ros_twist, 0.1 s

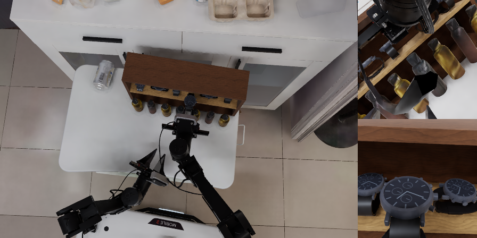R 471 -11 184, 98 1 -20, 1 -100 0, 21. L 298 69 134, 94 -33 5, -23 -76 -60, 40. Camera 171 -27 1394, 21 4 -98, 18 -98 0

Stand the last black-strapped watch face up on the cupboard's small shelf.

right_twist: {linear: {x: 0.100, y: 0.019, z: -0.050}, angular: {x: -0.02, y: 0.02, z: -0.01}}
right_gripper: {position: 0.000}
left_twist: {linear: {x: 0.000, y: 0.000, z: 0.000}, angular: {x: 0.00, y: 0.00, z: 0.00}}
left_gripper: {position: 0.040}
